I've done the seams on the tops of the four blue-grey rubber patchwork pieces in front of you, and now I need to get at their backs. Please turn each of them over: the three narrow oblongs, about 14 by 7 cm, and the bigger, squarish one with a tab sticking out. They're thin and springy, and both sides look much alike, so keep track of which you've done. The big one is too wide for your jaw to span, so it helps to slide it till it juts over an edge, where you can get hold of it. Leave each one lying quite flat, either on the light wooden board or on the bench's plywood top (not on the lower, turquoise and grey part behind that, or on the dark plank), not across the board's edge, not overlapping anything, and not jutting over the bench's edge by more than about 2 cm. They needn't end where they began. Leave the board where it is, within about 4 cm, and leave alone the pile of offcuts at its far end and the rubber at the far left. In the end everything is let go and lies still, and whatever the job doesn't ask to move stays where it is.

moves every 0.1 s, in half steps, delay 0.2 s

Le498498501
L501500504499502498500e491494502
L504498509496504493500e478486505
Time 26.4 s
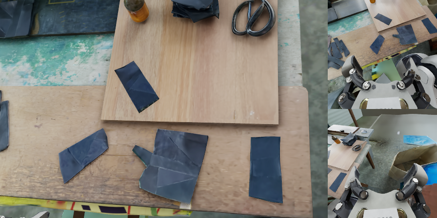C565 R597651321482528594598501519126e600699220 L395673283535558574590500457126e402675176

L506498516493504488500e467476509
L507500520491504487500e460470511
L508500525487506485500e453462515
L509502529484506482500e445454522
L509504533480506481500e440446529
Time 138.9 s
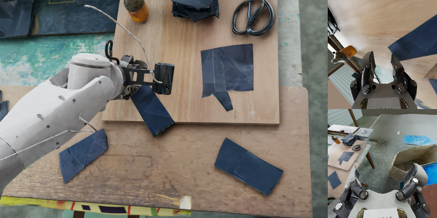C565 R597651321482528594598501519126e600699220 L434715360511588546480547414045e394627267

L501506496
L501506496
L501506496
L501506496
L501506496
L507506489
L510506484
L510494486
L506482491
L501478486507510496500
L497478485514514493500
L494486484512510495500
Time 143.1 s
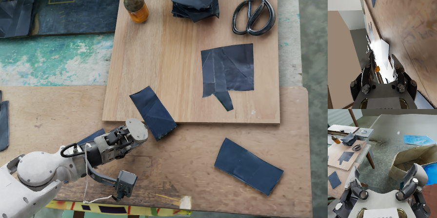C565 R597651321482528594598501519126e600699220 L442713321578542546464591478045e375632238

L508506508
L509504513
L509502513
L507500514
L507500514
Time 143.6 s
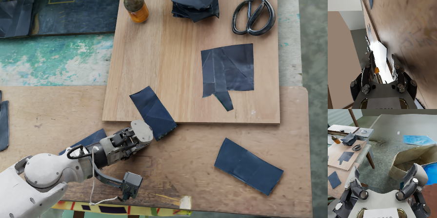C565 R597651321482528594598501519126e600699220 L445715322579542546464591478045e375634240

L507500514
L505500512
L503500511
L503500511
L503500511
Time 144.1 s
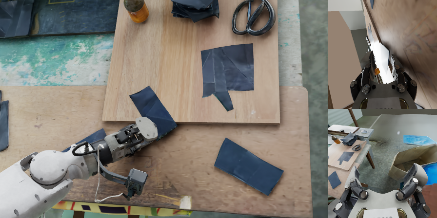C565 R597651321482528594598501519126e600699220 L447715324579542546464591479045e376634242

L503500511
L504500509
L502500509
L502502509
L504502509
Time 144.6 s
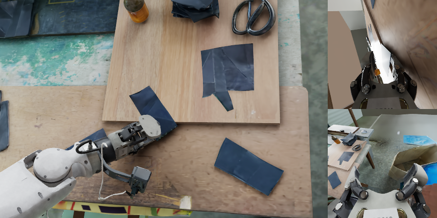C565 R597651321482528594598501519126e600699220 L449715325579541546464591479045e377635243

L504500509
L504500509
L503500511
L504500509
L500502508
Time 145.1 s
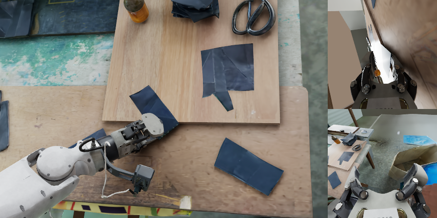C565 R597651321482528594598501519126e600699220 L450715326579541546465591479045e377635244

L498502508
L497500505
L495500505
L495502505
L495502505
L495500505
L495500503
L495500503
L497500503
L497500503
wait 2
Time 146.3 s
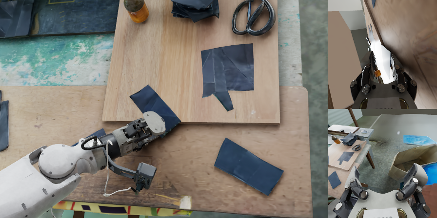C565 R597651321482528594598501519126e600699220 L451715327578542546464591479045e377635245

hold
L500502500500500498500
L500504500503500495500
L504504499
L508504500
L510504500
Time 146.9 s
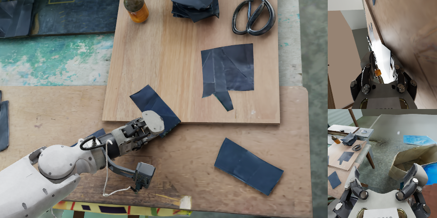C565 R597651321482528594598501519126e600699220 L450715328579539547466592481045e378636246

L510504500
L507504498
L505504497
L503504497
L503504497
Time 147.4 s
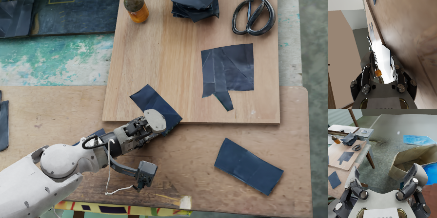C565 R597651321482528594598501519126e600699220 L451715328579539547466592481044e378636246

L503504495
L503504495
L503504495
L503504497
L503504497
L503504495
L503504495
L503504495
L503504495
L503500495498500500460
L503496495499500498460
L504484499503500495468
L503476503506500491488
L502478500507500489500
L502482500507500489500
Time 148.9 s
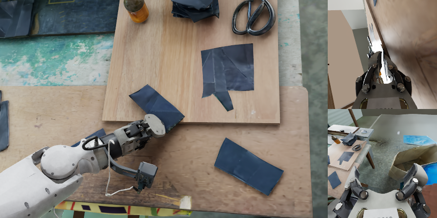C565 R597651321482528594598501519126e600699220 L452714327580536548469593481003e378636246

L501488502505500495500
L501490504
L503490505
L503490505
L503490505
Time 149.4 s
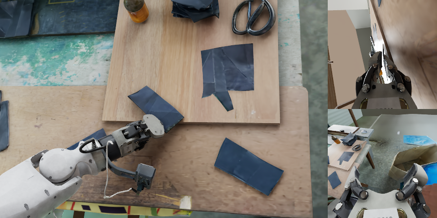C565 R597651321482528594598501519126e600699220 L452713327581533549471594483002e378636246

L503490505
L501492502
L502494500
hold
hold
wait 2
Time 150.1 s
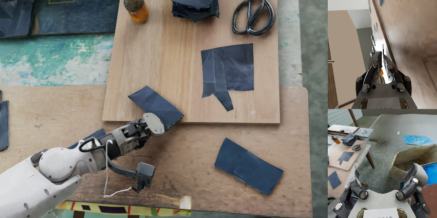C565 R597651321482528594598501519126e600699220 L452712328581532549472595484002e377636245

L499488498501500496499
L497476497504498493499
L497470497504496493499
L499480498
L497480495503498497499
L494478492503496495499
L492474492503494495499
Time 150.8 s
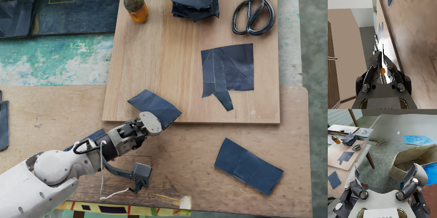C565 R597651321482528594598501519126e600699220 L451707327582527551477596486002e376635242

L494472492503494495499
L494472490505494495499
L494472490505494495499
L496478493503496497499
L494478492503494497499
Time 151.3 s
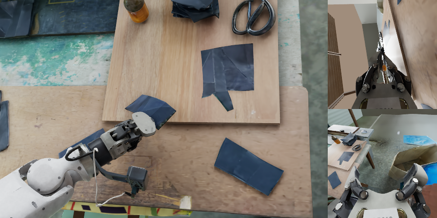C565 R597651321482528594598501519126e600699220 L449700325580522556482598488002e374633237

L490476489503492497499
L491476486503492497499
L491476486503494497499
L493474486503494497499
L491474487503492497499
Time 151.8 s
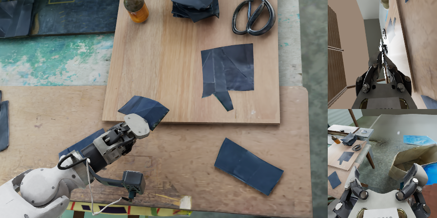C565 R597651321482528594598501519126e600699220 L447693322577517562486598490002e372630230

L493476488503494497499
L491478487503494497499
L491476487503492497499
L491474487501492496499
L491474486503492497499
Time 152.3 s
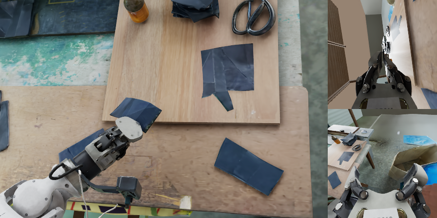C565 R597651321482528594598501519126e600699220 L445688319573514566489599491002e371628223

L489476487502492499499
L491476486502492499499
L491478487503492497499
L496488493
hold
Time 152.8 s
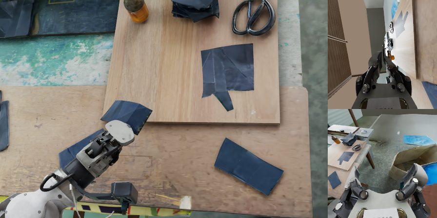C565 R597651321482528594598501519126e600699220 L442681316569510572493600493002e370626217

hold
hold
hold
L500502498480498481499
L500502498460496460499
L502500499444492441499
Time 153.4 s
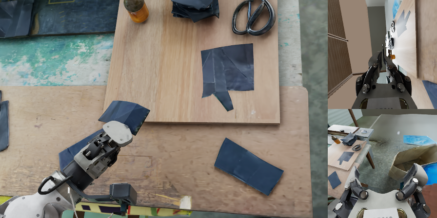C565 R597651321482528594598501519126e600699220 L442681316569510572504598483002e370626215

L502500500434490431499
L502498499430492425499
L502498499428490423499
L500498500426488423499
L502498499427490421499
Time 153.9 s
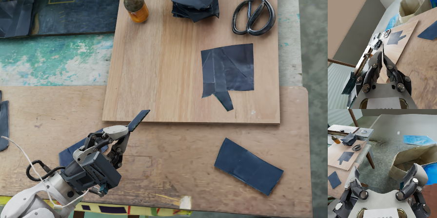C565 R597651321482528594598501519126e600699220 L442681316568510573556556439002e370626215

L502496499427490421499
L500498498426490423499
L500500500426490423499
L500498500429490421499e500492510
L500498500430490423499e502492511
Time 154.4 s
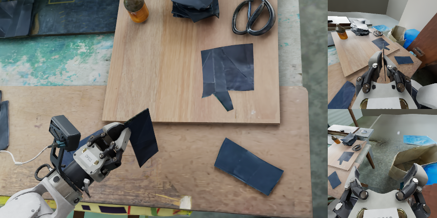C565 R597651321482528594598501519126e600699220 L442681316568511572569458441002e370625215

L502502499429490427499
L502500499437492436499
L504498499446494442499
L502498500456494452499
L502498500464494461499
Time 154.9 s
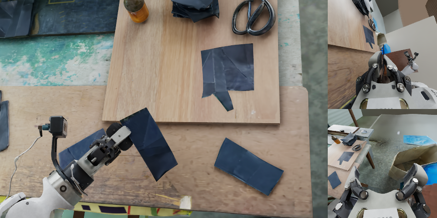C565 R597651321482528594598501519126e600699220 L442681316568511573525403492002e371625216

L508506494480492479499
L514514485493490496499
L516520477496490501499
L514520477496488501499
L513520479496488501499
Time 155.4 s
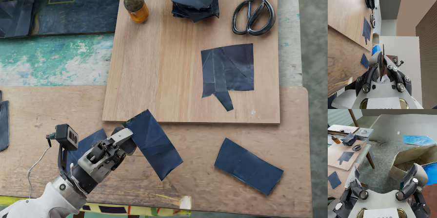C565 R597651321482528594598501519126e600699220 L443683314564512576508401509002e371625216

L516520477495488503499
L512512486498494501499
L511514488498494500499
L507520489498490501499
L512528482493490502499
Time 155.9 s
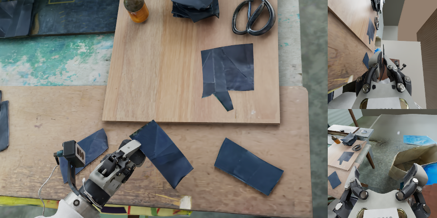C565 R597651321482528594598501519126e600699220 L445687310556515582509401512002e371625216

L512528484493492502499
L512526484495492503499
L510528484495490503499
L509520488496492501499
L503520497496498501499
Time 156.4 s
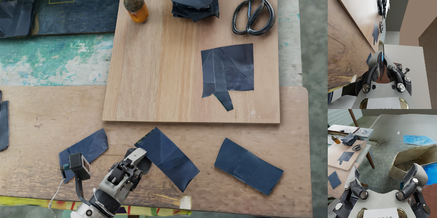C565 R597651321482528594598501519126e600699220 L447694307547520586511402517002e371627219

L495524505496500501499
L488528507493500502499
L486528507493500502499
L490518506
L490518508497500503499
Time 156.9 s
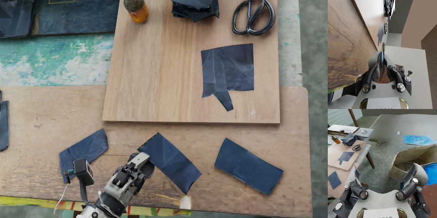C565 R597651321482528594598501519126e600699220 L445700307546525585512403522002e371629221

L487522509495500503499
L483524512495500505499
L485520513495500503499
L489512512
L489512510497500503499
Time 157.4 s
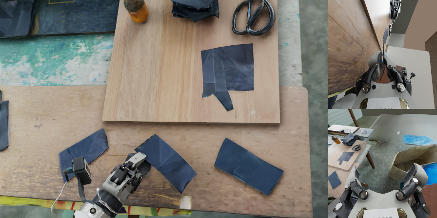C565 R597651321482528594598501519126e600699220 L442705309545530584514405527002e371629222

L489514510495500503499
L489514510495500503499
L489512510497502503499
L492510508497502503499
L491510510
